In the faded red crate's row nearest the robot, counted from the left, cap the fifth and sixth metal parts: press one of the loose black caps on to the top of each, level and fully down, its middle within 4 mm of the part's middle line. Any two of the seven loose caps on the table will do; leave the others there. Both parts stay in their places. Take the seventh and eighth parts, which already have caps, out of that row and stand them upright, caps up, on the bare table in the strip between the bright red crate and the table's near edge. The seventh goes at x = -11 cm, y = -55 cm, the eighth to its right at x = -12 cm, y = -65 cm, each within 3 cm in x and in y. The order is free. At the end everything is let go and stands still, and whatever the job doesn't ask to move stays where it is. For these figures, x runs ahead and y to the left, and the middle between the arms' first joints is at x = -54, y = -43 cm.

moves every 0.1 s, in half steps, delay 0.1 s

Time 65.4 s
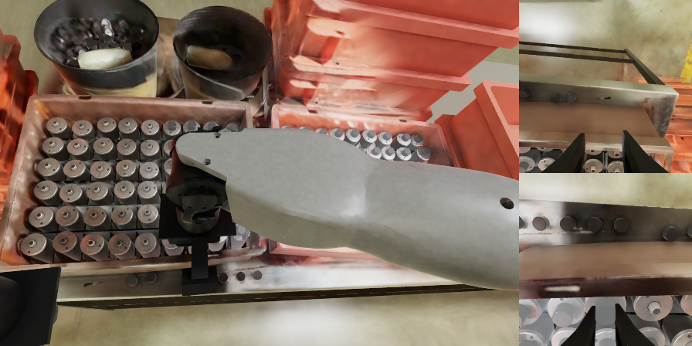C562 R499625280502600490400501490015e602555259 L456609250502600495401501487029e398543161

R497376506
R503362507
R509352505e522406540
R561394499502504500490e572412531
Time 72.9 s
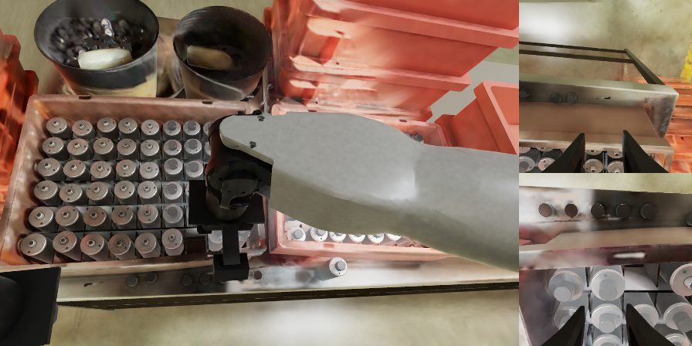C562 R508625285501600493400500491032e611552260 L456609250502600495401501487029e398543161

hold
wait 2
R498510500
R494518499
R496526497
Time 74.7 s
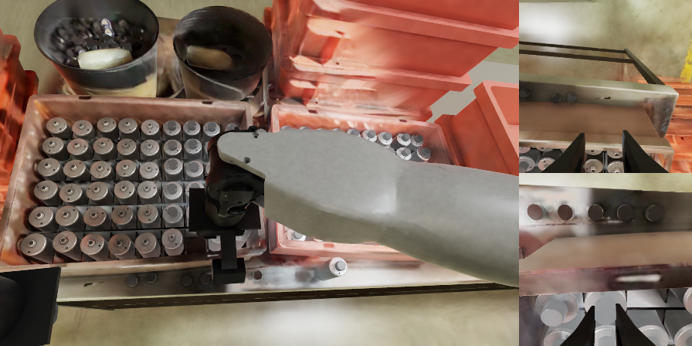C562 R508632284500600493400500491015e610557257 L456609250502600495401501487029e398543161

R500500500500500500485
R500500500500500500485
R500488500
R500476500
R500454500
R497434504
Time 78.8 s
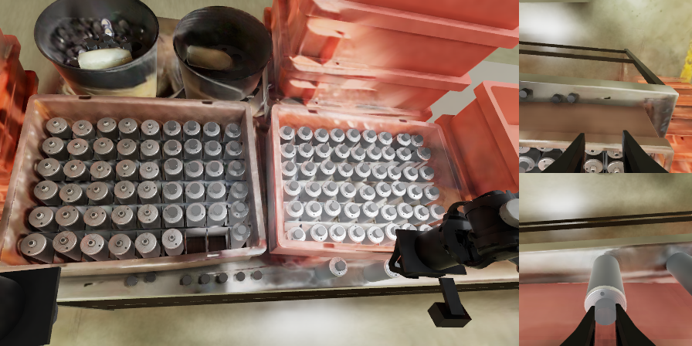C562 R588630272501600493400501502015e680543228 L456609250502600495401501487029e398543161

R498514498
R499514496
R501514494
R503514494
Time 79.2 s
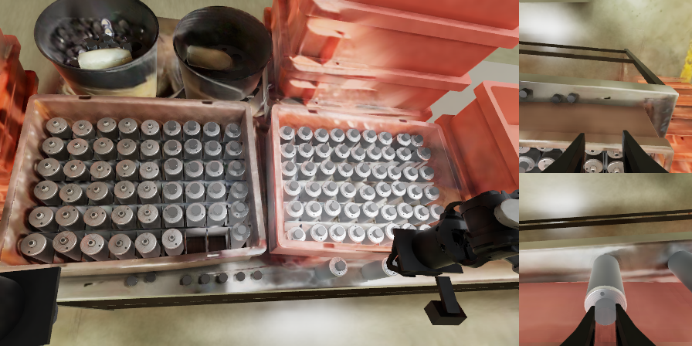C562 R588631272500600493400500502015e679543228 L456609250502600495401501487029e398543161

R503514492
R503514492
R503514492
R503512494
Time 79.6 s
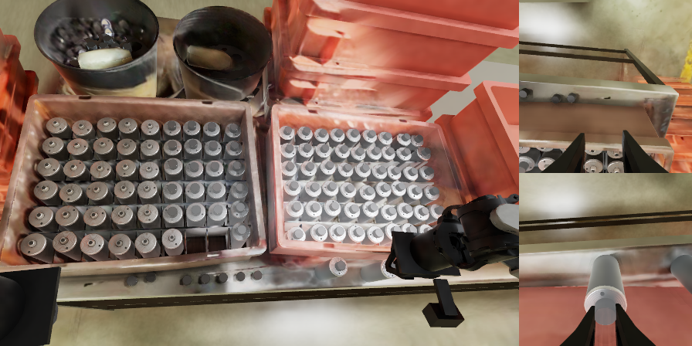C562 R588633271500600493400500501015e679544228 L456609250502600495401501487029e398543162

R500500500
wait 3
R502504498500500500517 L516502502
R500502498500500500517 L530502504
R500494498500500500515 L564504507504500501500
R500484498 L591506511508500499500
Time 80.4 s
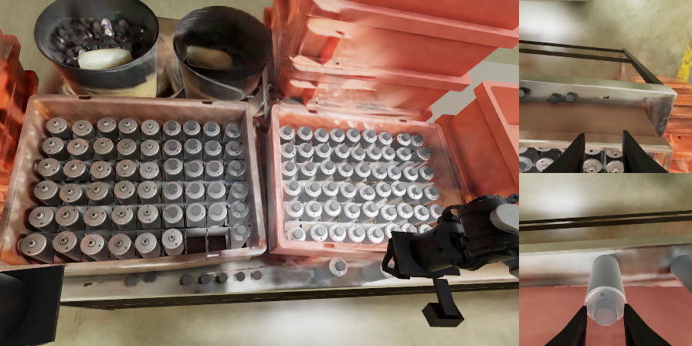C562 R588633271500600493400500501030e679543228 L459610251500600496401499485029e400546164

R501468496 L621508514514504498500e531546551
R501454496 L635508516518504499500e540552558
R505438495 L636500522522502501500
R509430495 L640496527524502502500
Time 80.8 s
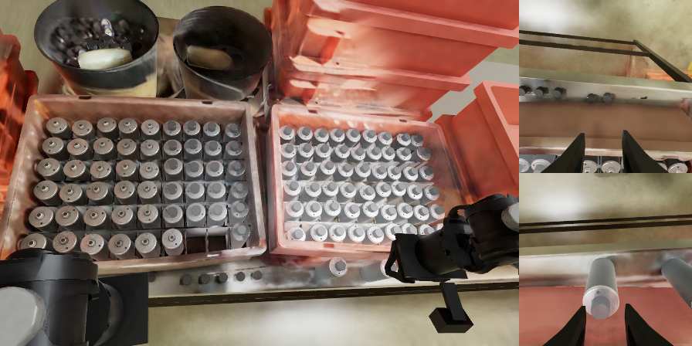C562 R587628269500600492400500501030e680542227 L478613252498600505401499485029e405554171

R515430482 L645504519520504499500
R522438475e531478470 L646508511516504498500e573564569
R522456473e529484470 L644512513512502498500e578556576
R520472477 L638510522508502497500
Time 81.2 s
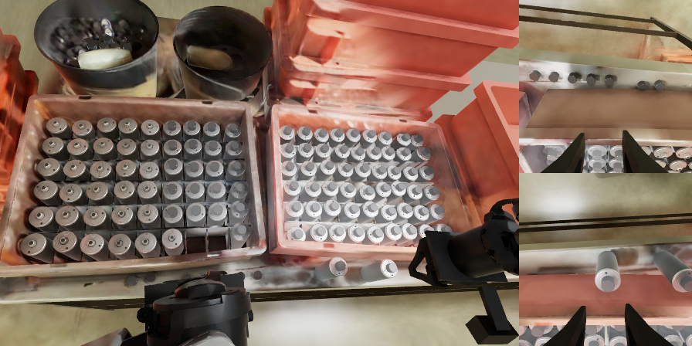C562 R590612267499600495400499501030e685536224 L507616254496598518401499486029e420569184

R513492480 L622530534507502497500
R505496491 L612562533
L586590523e567534542
L560600517e546522529
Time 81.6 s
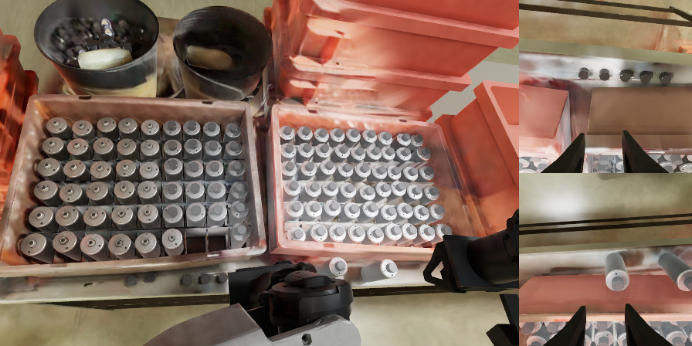C562 R592612265500600493400500502030e687535222 L527625261498598521401501487029e433577193

L519584521
L496566530
L498550514
L503540505
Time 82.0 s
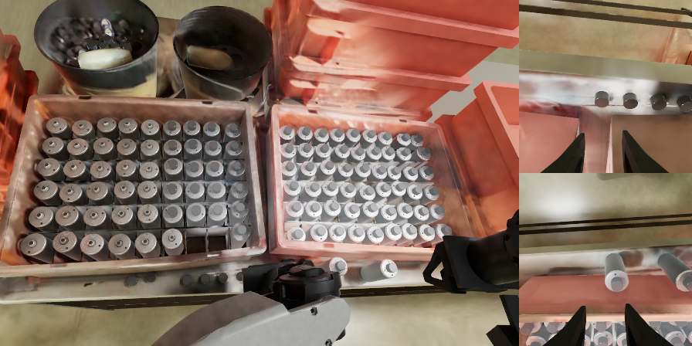C562 R592612265500600493400500501030e687535222 L527639266497598522401500485029e438580195

L508530497
L508518499
L506514501
L504516503
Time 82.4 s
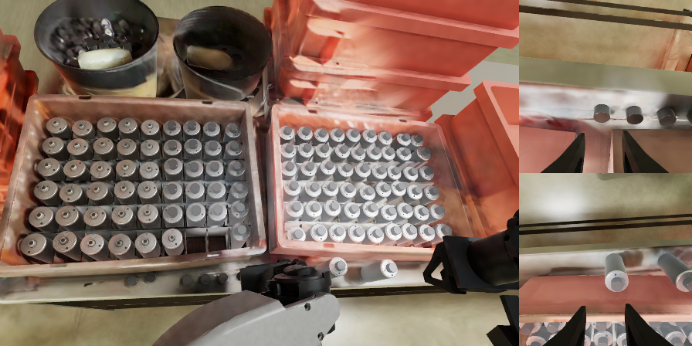C562 R592612265500600493400500501030e687535222 L528643266497598521401500485029e439581195

L504512499
L505504495
L507500497
L507500497
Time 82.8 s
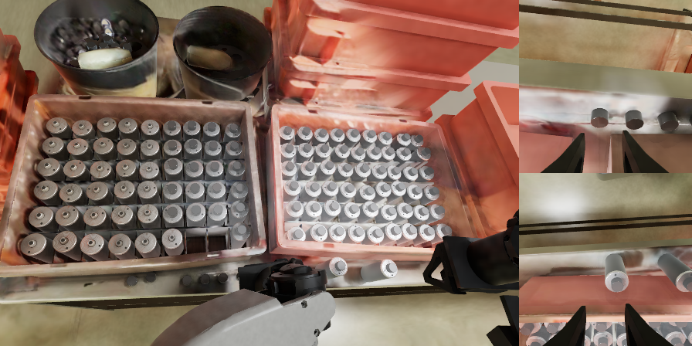C562 R592612265500600493400500501030e687535222 L528645266497598521401500485029e440582195

L507500497
L507500497
L504500499
hold
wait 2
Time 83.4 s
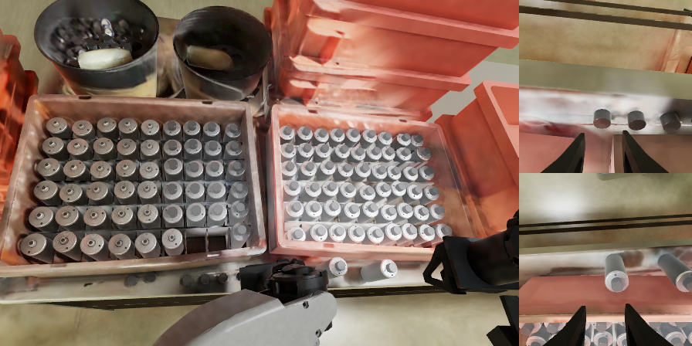C562 R592612265500600493400500501030e687535222 L529645266497598521401500486029e440582195

L500506500
L502512500
L502516500
L502518502
L500516502
L500516502
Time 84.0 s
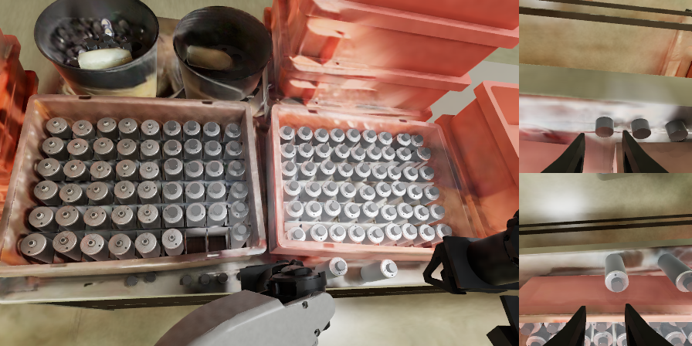C562 R592612265500600493400500501030e687535222 L529648266497598521401500486029e441583195

L500516502
L499516504
L499516504
L499514504
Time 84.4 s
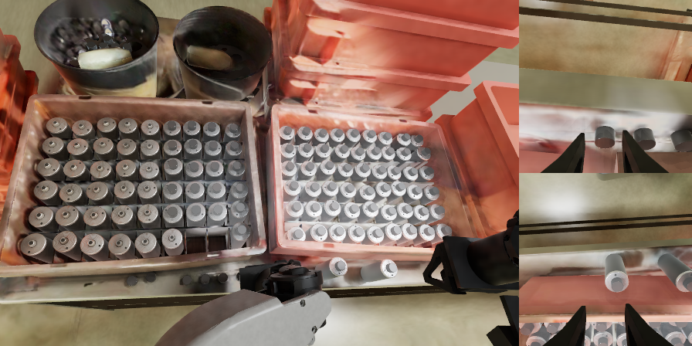C562 R592612265500600493400500501030e687535222 L529651267497598521401500486029e442583195

L500516502
L500516502
L497516504
L500500500
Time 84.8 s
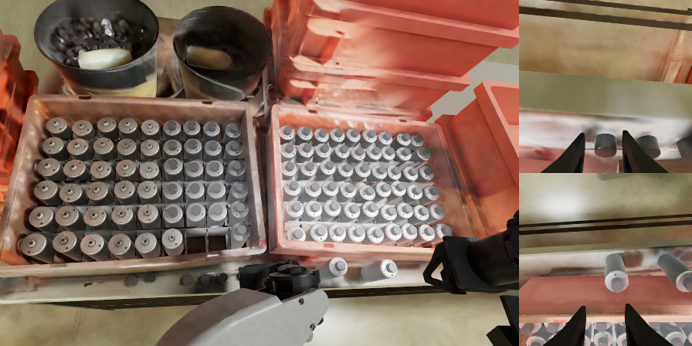C562 R592612265500600493400500501030e687535222 L529653267497598521401500486029e442583195

L500500500
L498500500
L498498500
hold
L498500500500500500495
L498500500500500500495
L498500500500500500490
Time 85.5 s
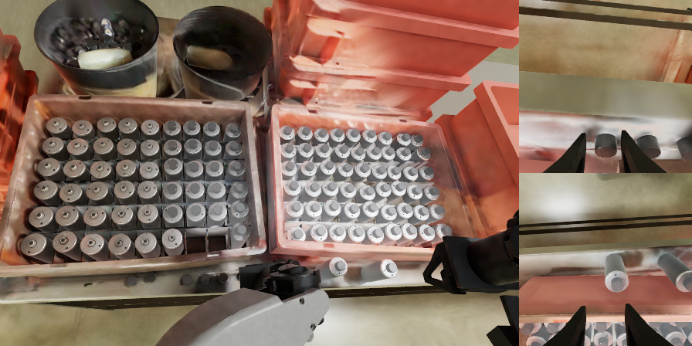C562 R592612265500600493400500501030e687535222 L529653267497598521401500486024e442584195

L498500502500500500490
L498500502500500500490
L498500500500500500492
L498500500500500500495
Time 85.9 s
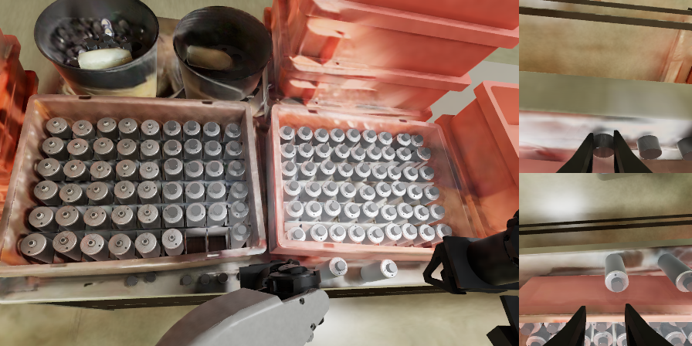C562 R592612265500600493400500501030e687535222 L529653267497598521401500486015e442584195

L498502500500500500493
L498500500500500500495
L500500500500500500495
L501478496500500500505
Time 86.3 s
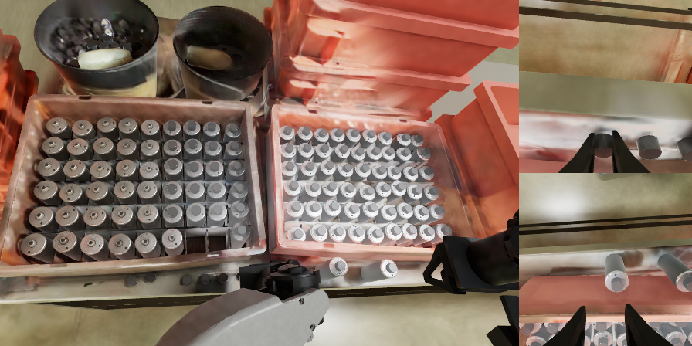C562 R592612265500600493400500501030e687535222 L529653267497598521401500486014e442583195

L501456490
L500428486
L499412490
L486396498492492497500
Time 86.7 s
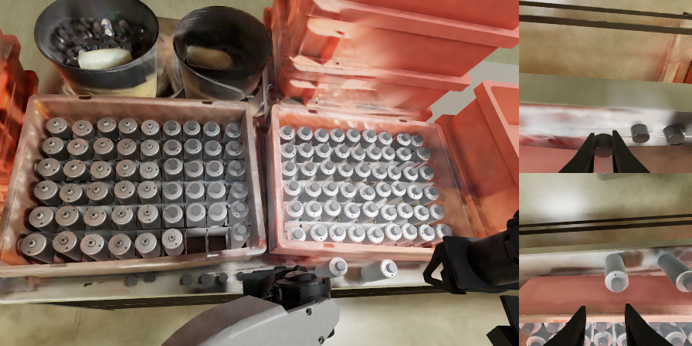C562 R592612265500600493400500501030e687535222 L530645263497598520401500488014e440582195

L474392498485486494500
L465396505479482493500
L459406506475480492500e460444537
L450422513471478490500e454432540
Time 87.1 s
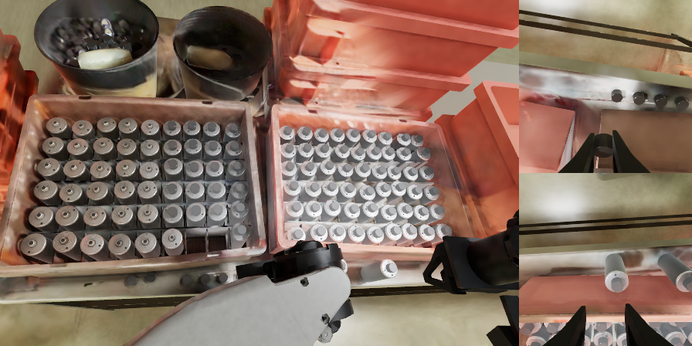C562 R592612265500600493400500501030e687535222 L525623261501600504403502477014e434575198

L431426528471478492500
L417448542476478497500
L420472547482482497500e459438518
L437488533482486495500e461438520
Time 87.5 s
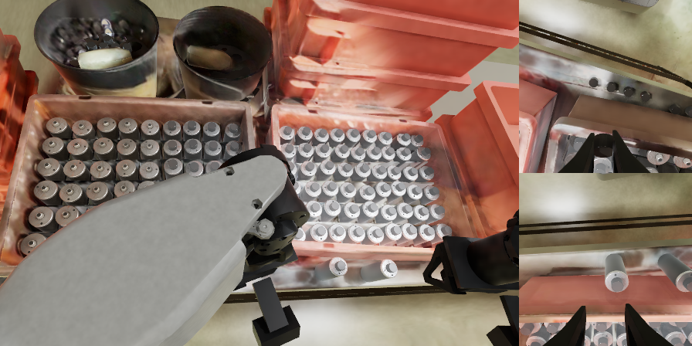C562 R592612265500600493400500501030e687535222 L512613267507599486407502463014e426564203

L433492533488492498500e461438515
L424484549498494500500
L423482553
L453492530e478458509
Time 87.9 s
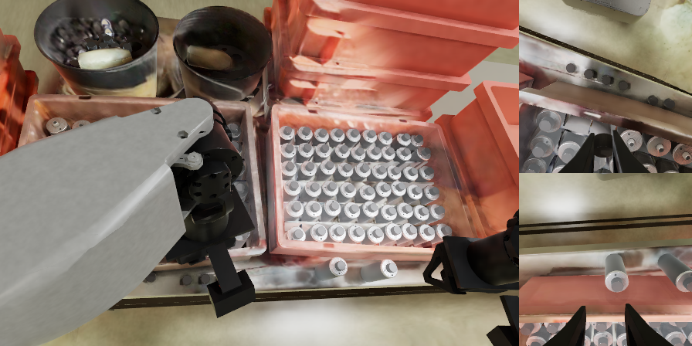C562 R592612265500600493400500501030e687535222 L499611274509598481408501460014e420555205

L456502524e478456511
L445502532
L436494547
L453496533
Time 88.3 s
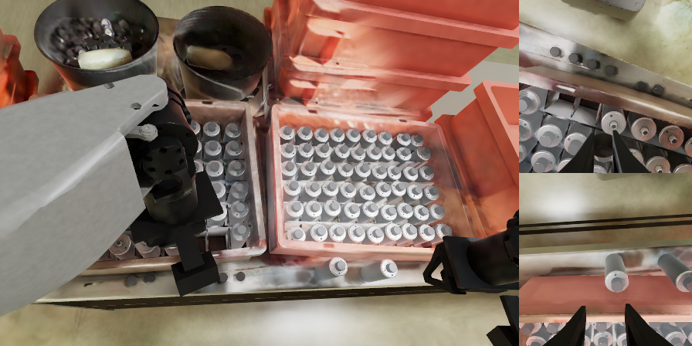C562 R592612265500600493400500501030e687535222 L492614277509597480408501461014e417550205

L480516513e495480509
L501530504e500484514
L503530505
L505520509
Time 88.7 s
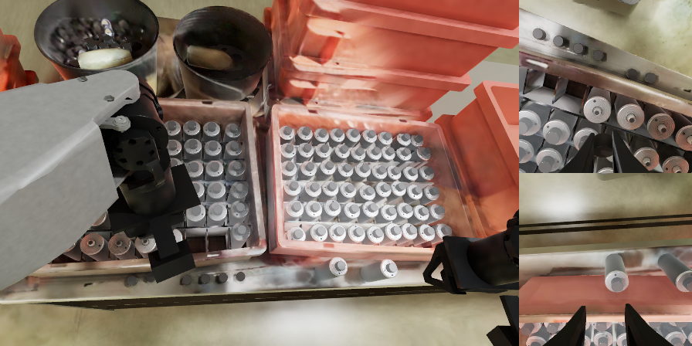C562 R592612265500600493400500501030e687535222 L487618279509598480409500459014e416547205

L505520507
L506518501
L508516501e504494511
L506516501e504490513
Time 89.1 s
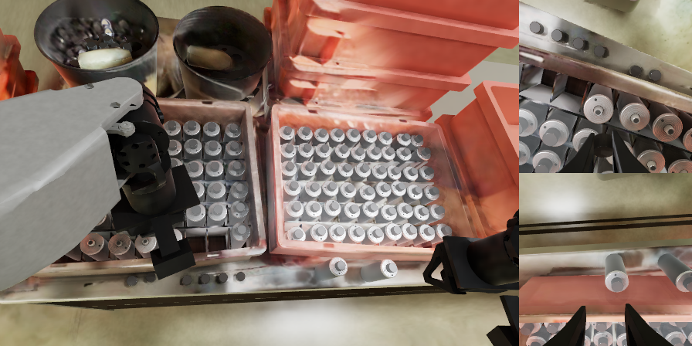C562 R592612265500600493400500501030e687535222 L487621280510598481409501459014e417547206

L503512505
L504506511
L505502509
L505500505
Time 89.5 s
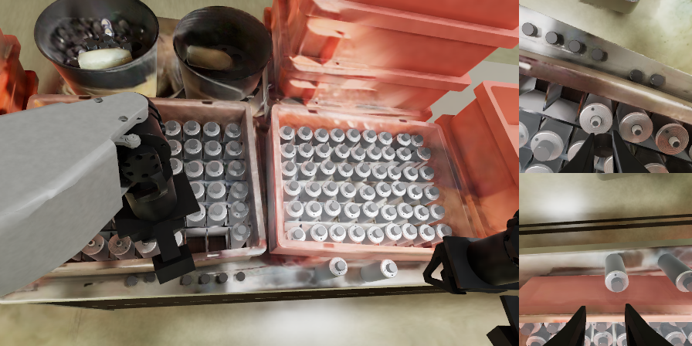C562 R592612265500600493400500501030e687535222 L486625279509598480409500459014e417547207

L506498503
L506498503
L504498503
L504498503
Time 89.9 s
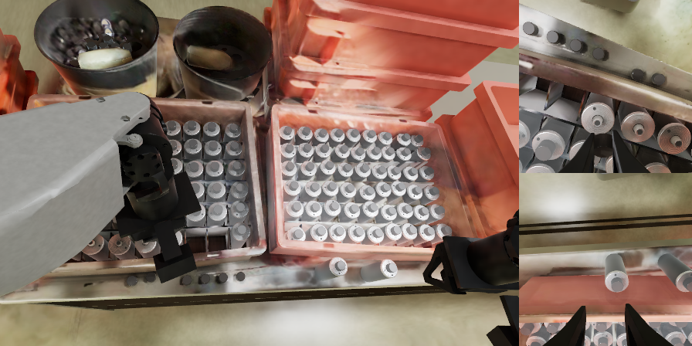C562 R592612265500600493400500501030e687535222 L487625279509598480409500459014e417547207

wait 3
L500506500
L500510498
L502512498
L503516496
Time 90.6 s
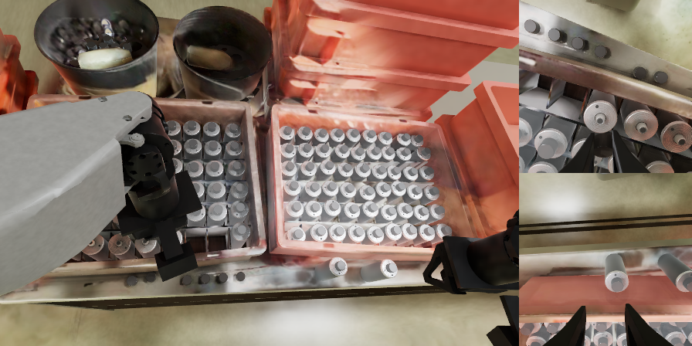C562 R592612265500600493400500501030e687535222 L487625280509598481409501459014e417547207

L503516494
L503516494
L503516494
L503516494
